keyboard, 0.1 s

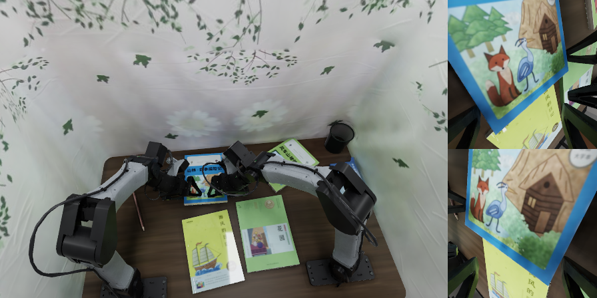R -34 853 354, -60 80 -11, 76 60 24, 83. L -138 848 351, 62 79 -3, 78 -61 -13, 83. Camera 919, -2 85 53, 100 2 0

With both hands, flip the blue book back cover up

R> d2 r20 s4 k2 x1 L> d3 r18 s5 k2 x1
